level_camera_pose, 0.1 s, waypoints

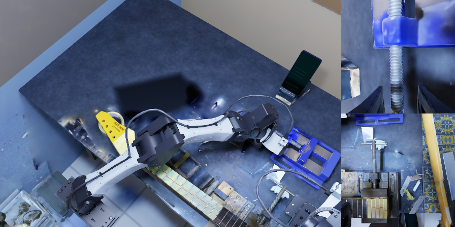R 327 845 180, 26 90 36, 78 2 -62, 98. L 341 1103 542, 64 70 30, -45 67 -59, 35. Camera 1150, 0 88 48, 100 0 0
R582711295526590536578502438098 L585776385564570530455567441035

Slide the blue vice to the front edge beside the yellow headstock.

L588779387564570531455567441034
